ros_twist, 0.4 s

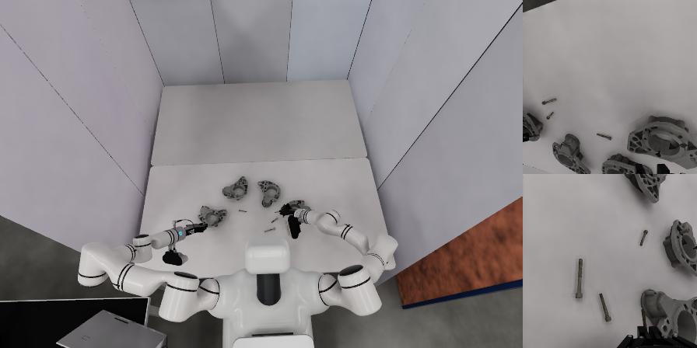R 403 -83 77, 42 49 -76, 79 21 57, 6. L 326 270 143, 47 -48 -74, 26 88 -40, 19. Camera -110 17 1386, 48 -1 -88, -3 -100 -1

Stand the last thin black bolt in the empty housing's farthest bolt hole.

right_twist: {linear: {x: 0.146, y: 0.016, z: 0.018}, angular: {x: -1.05, y: -0.87, z: 1.07}}
right_gripper: {position: 0.000}
left_twist: {linear: {x: 0.000, y: 0.000, z: 0.000}, angular: {x: 0.00, y: 0.00, z: 0.00}}
left_gripper: {position: 0.020}
